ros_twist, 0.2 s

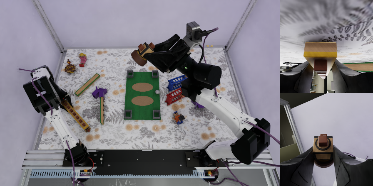R 198 -6 557, 2 73 68, 93 23 -27, 31. L 283 438 10, -29 -28 -92, 70 -71 -1, 31. Camera -169 11 944, 51 1 -86, 1 -100 -1

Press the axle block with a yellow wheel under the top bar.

right_twist: {linear: {x: 0.000, y: 0.000, z: 0.000}, angular: {x: -0.01, y: 0.00, z: 0.01}}
right_gripper: {position: 0.000}
left_twist: {linear: {x: 0.005, y: -0.004, z: 0.007}, angular: {x: 0.00, y: 0.00, z: 0.00}}
left_gripper: {position: 0.000}
